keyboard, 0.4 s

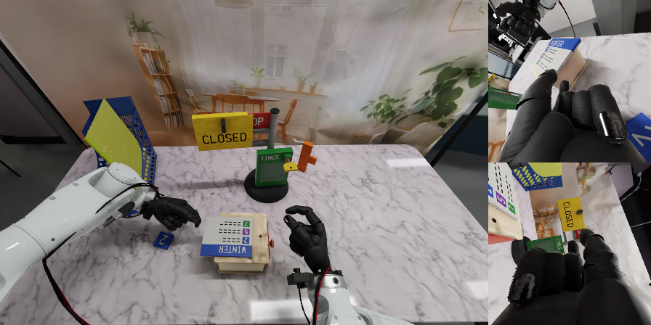R 106 462 260, -46 -66 59, -28 -52 -80, 23, tips 19 -122 196, 20 -155 194, -3 -121 122, 12 -123 89, 27 -118 103. L -142 583 299, 96 0 -27, 0 100 0, 20, tips -10 124 214, -17 151 198, -22 118 121, -8 119 114, 8 117 107. Camera 704, 0 73 68, 100 0 0

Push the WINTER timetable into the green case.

R> z3 L> d9 f6 s2 z9 thumb -3 -3 1 index -1 2 1
